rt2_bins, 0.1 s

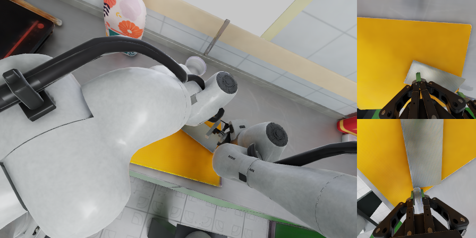R 372 -291 51, 1 0 -100, 94 -33 0, 24. L 465 -128 53, 0 0 -100, 20 -98 0, 0. Camera 137 58 848, 37 -17 -91, 24 -93 27

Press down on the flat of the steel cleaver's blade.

0 128 128 128 128 128 129 255 128 129 136 127 128 128 255
